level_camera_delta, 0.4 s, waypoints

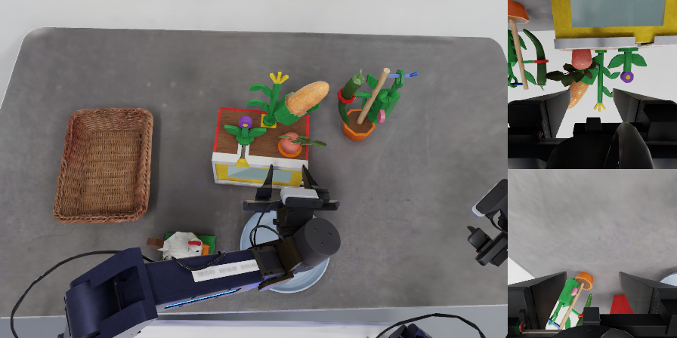R 430 628 214, 0 88 47, -69 34 -64, 67. L 91 677 315, -4 17 99, -100 -4 -3, 57. Camera 865, 4 90 43, 100 -4 0

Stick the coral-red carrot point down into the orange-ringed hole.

R500500500500500500503 L446444444482542502514
